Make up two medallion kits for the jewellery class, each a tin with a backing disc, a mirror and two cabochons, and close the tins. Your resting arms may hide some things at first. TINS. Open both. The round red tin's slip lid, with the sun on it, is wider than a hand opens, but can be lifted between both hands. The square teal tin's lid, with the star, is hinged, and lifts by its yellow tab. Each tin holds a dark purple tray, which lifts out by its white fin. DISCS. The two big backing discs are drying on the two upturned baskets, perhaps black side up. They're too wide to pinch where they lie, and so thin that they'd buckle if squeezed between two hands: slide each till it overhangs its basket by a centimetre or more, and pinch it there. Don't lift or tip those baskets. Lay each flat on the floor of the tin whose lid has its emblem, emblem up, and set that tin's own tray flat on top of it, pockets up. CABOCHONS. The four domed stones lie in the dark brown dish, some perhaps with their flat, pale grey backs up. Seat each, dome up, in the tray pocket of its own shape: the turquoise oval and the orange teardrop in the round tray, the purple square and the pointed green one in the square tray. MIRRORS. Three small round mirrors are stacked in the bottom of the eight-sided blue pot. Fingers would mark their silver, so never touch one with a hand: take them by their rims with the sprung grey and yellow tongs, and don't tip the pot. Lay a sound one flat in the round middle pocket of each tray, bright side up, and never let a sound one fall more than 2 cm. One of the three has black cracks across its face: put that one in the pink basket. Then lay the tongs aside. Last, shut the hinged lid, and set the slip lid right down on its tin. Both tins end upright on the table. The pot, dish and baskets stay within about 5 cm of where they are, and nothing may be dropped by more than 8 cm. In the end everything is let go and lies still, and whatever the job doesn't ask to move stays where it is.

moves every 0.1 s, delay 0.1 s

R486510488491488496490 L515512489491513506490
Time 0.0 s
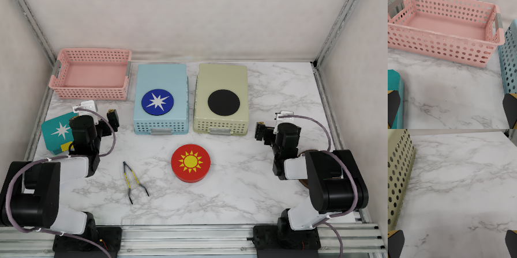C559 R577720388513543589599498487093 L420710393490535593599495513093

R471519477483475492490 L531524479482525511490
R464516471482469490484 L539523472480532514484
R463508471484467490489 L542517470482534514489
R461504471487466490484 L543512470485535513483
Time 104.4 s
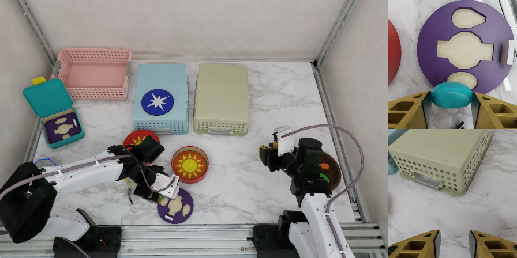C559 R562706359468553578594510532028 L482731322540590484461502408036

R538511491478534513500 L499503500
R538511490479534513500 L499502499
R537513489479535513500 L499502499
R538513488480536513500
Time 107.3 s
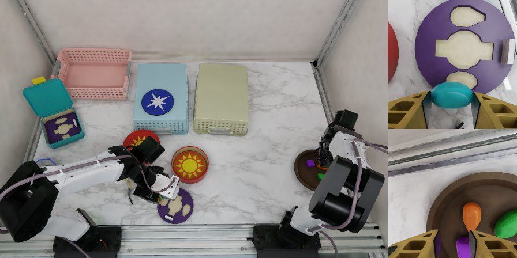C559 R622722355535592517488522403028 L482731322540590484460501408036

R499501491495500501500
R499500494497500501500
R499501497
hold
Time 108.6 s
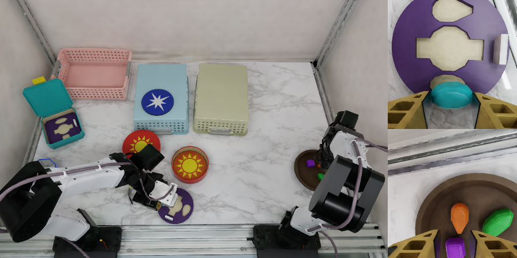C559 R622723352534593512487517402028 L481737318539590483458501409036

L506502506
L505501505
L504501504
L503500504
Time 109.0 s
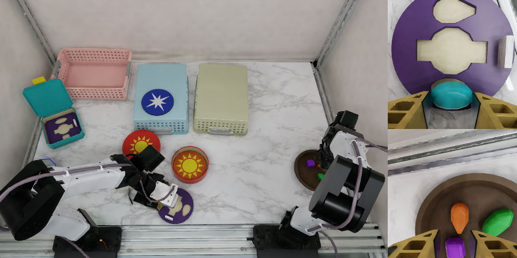C559 R622723352534593512487517402028 L481738319540590484457503410036

L503500504
L503500504
L503500503
L502500503
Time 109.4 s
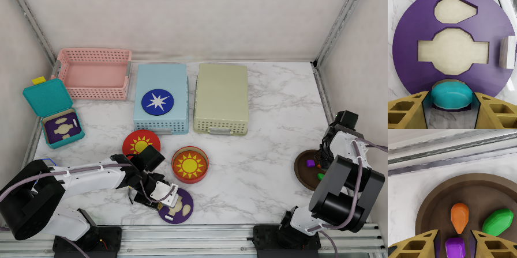C559 R622723352534593512487517402028 L482738319541590484457503410036

L502500502
hold
hold
hold
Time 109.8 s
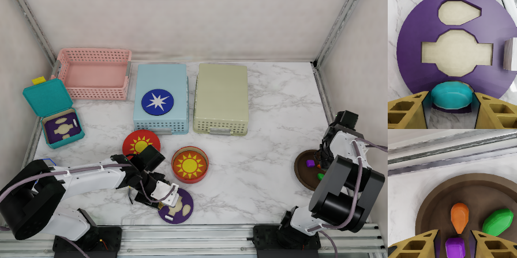C559 R622723352534593512487517402028 L482738320542590485458505410036

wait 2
L499502499498500501490
L498504499498499502490
L497503499
L497500499
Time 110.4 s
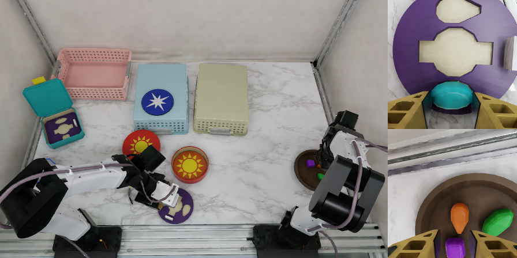C559 R622723352534593512487517402028 L482739319540590484458503409036

L497500499
L497500499
L497500499
L497500498
L497500498
L498500498
L498500498
L498500498
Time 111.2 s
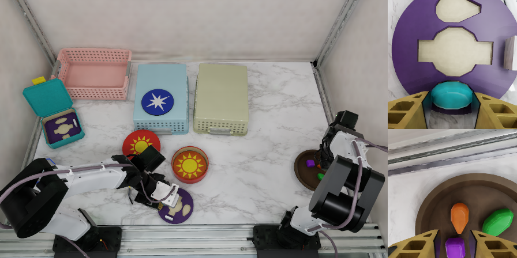C559 R622723352534593512487517402028 L482739319541590484458503409036

L498500499
L498500499
R501504500502502496500
R501507500505504492500
R503509501503505492500
R507504507503504493500
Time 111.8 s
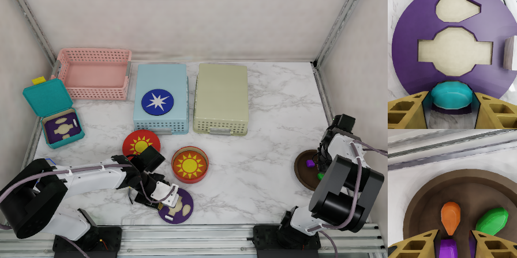C559 R620727349534594509487514402028 L482739319541590485458503409036

R512499512503504494500
R511504511501504495500
R510505509499503496500
R510504510499503496500
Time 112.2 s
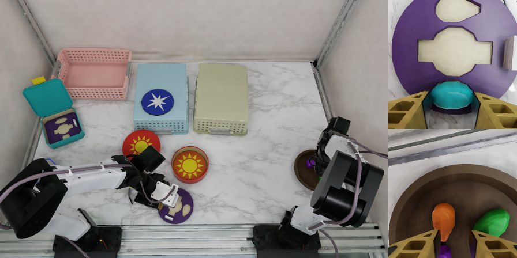C559 R620731349534594507486512402028 L482739319541590485458503409036

R509504510499503497500
R509507510499503497500
R509507510500503497500
R509507510501503496500
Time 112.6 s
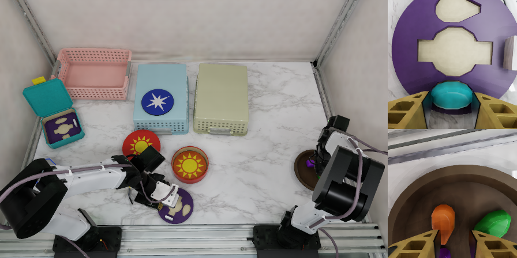C559 R620731350533594503486508401027 L482739319541590485458503409036

R509507509502503496500
R509507510503503496500
R509507509503503496500
R509507510503503496500
R509507510503503496500
R508507510503503496500
R509501510505503495500 L500500500500501500514
R509495510508503494500 L500500500500501500514
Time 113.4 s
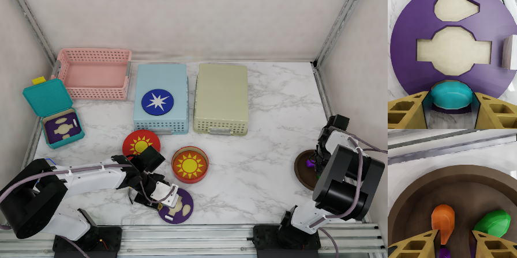C559 R620731350533594502486507401027 L482739319540590484458503409036

R509489509510503493500 L500495500501500498512
R508483510512503492500 L501490500503501496500
R508483510511503492500 L500481498507502493500
R508484510509503493500 L501474498510504489500
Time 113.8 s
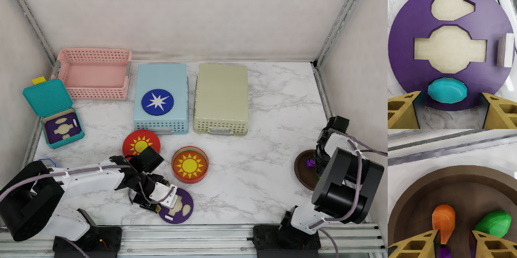C559 R620730350535594506487511402027 L481738318541590485458504409048

R508487508507503494500 L481478510508501493500
R507490507506503495500 L462485522504498499500
R507490506506503495500 L451490536501492502500
R507490506506503495500 L453488540500492501500
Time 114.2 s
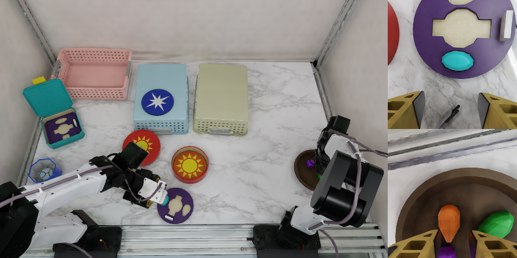C559 R621729351536593509487514402027 L472732323545589495464513408048

R506490505505503496500 L459482546502492498500
R505493504503502496500 L461480551503491497500
R504497502 L459483550501489498495
R502498501 L457484549500488498495
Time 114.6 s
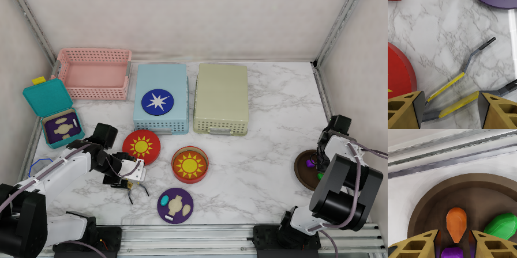C559 R622727352539591512485519403027 L454729338542591503481512403047

L456484550499487498495
L454485550499487498500
L454486549499487498500
L453487548498487499500
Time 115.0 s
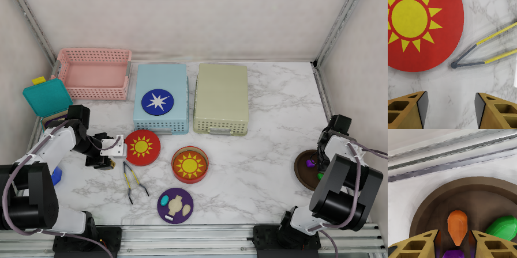C559 R622727352541591512484519403027 L437726354539592509499510400042

L452488547498487499500
L450489547497487499500
L449491545496486499500
L448492544495485499500
